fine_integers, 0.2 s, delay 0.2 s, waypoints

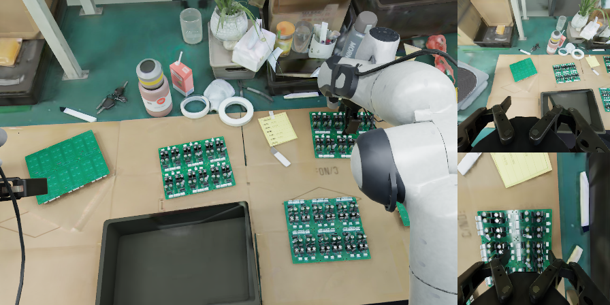R 686 -401 20, -1 0 -100, 99 -10 -1, 87. L 347 362 381, 46 0 -89, 2 -100 1, 88. Camera 68 10 948, 50 -4 -87, -7 -100 0
68554,-40076,2026,-23243,-20983,131,8744,34707,36208,38146,30487,284,7383,8780

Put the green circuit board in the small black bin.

69213,-40294,2015,-23123,-21255,60,8744,34708,36208,38148,30487,284,7384,8780
